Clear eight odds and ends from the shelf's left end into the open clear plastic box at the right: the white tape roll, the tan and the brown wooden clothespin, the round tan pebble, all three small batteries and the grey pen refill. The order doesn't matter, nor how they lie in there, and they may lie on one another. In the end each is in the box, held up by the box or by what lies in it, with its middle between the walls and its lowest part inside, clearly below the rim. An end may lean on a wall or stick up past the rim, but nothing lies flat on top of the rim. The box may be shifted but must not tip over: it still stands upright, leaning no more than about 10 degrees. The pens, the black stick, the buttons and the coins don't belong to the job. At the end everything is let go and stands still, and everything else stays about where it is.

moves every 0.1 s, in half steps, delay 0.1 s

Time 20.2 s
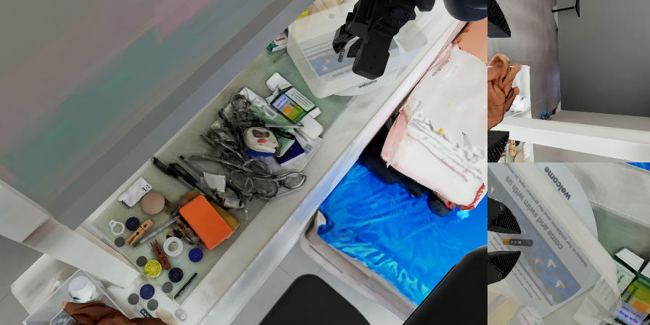C566 R555677396486594531406478525021e623575329 L448652229435526572574499567105e544602127

R504420461499490497500
R486412439501482494500
R470414423503474490500
R440436402503468490500
R427456397503468490500
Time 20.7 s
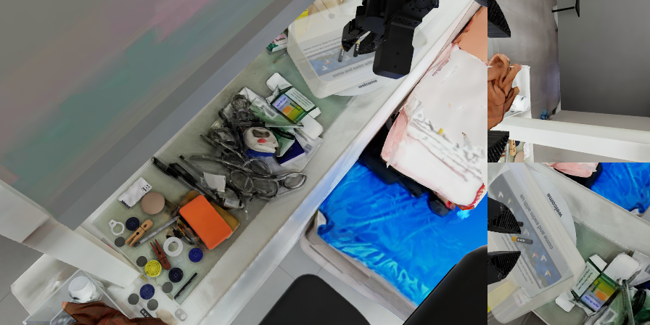C566 R552658379489595530401485509021e628570324 L448652229435526572574499567105e544602127

R412482391501466489508e475502525
R404494393501466489508e457516540
R402512392500466488514
R400518396500466488510
R396524403503470495514
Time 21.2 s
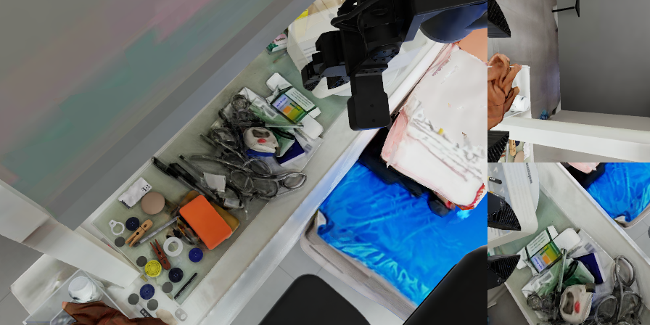C566 R526658352491595529402497478035e615578333 L448652229435526572574499567105e544602127

R392530407508474502510
R392542410510480503514
R392548410510480506511
R391554416510480506515
R394558422511482504511e393604490
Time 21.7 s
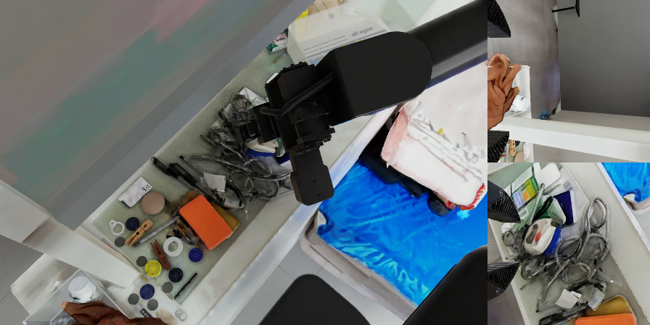C566 R501666334481591537408496462052e593596339 L448652229435526572574499567105e544602127

R391556429511484504507e389600477
R390554431511484504500
R384548442514484503500
R382546445514484503500
R388536458514486503500
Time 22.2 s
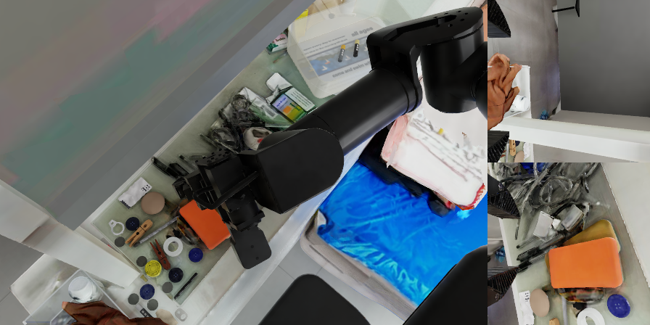C566 R469679318470584546415498448058e564615332 L448652229435526572574499567105e544602127

R396532465514486503500
R417522476511492501500
R438516484
R466506495
R489502499
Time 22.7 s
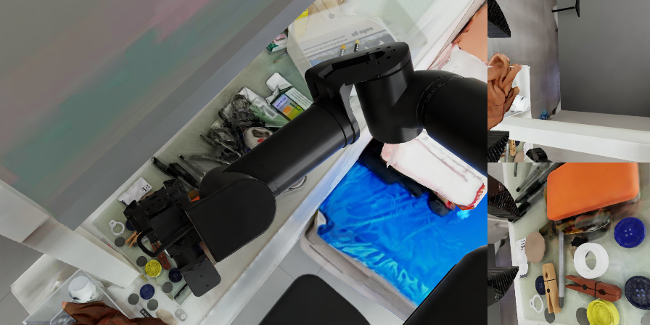C566 R453683313466580549417500444058e549619325 L448652229435526572574499567105e544602127

hold
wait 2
R497512505
R493522508
R494530506
R496534503
